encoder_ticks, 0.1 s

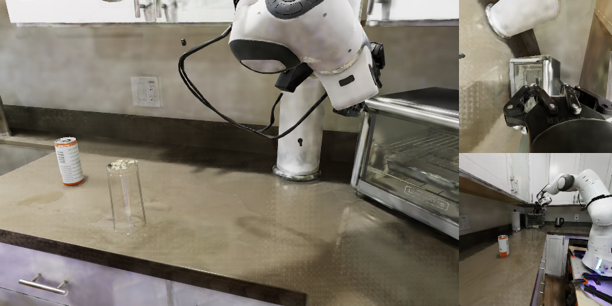R joints -27 30 -15 -84 80 156 18, 684 -537 302, 84 -26 -48, 41 -29 87, 48. Camera -1 -548 426, 84 39 -37, 42 -91 0
1740,2395,1873,1093,2959,3825,2250,48

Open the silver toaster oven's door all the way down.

1735,2497,1861,1217,2933,3807,2303,48
